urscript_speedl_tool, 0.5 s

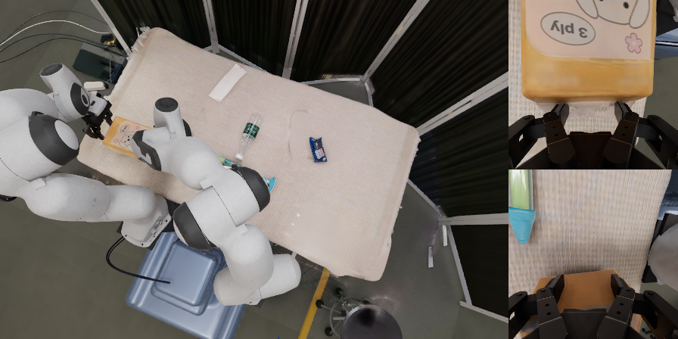R -353 1121 304, -24 94 -22, -28 -29 -91, 60. L -613 1105 396, 6 96 -27, -29 -24 -92, 60. Camera 1204, 0 98 21, 100 0 0

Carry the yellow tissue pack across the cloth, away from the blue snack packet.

speedl(in_tool([0.015, -0.013, 0.049, 0.00, -0.01, 0.00]), a=5) # right
rq_move(75) # right
speedl(in_tool([-0.019, -0.015, 0.049, 0.00, 0.00, 0.00]), a=5) # left
rq_move(75) # left
